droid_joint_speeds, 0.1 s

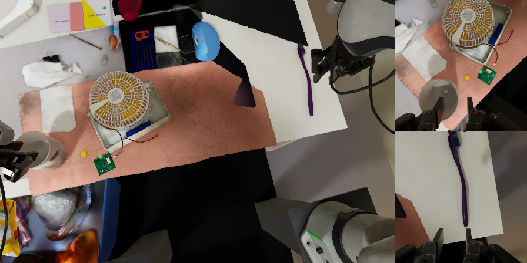R joints -6 -7 -4 -150 4 131 4, 368 -360 127, -19 10 -98, -31 -95 -4, 35. L joints -6 -35 17 -165 0 138 56, 362 330 206, 14 -16 -98, -73 -68 1, 36. Camera 209 6 756, 18 -5 -98, -27 -96 0

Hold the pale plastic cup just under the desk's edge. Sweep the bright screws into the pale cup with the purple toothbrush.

[0.02, 0.00, -0.01, 0.01, -0.02, 0.00, 0.01, 0.60, -0.03, 0.00, 0.04, 0.00, 0.06, -0.01, -0.04, 0.60]
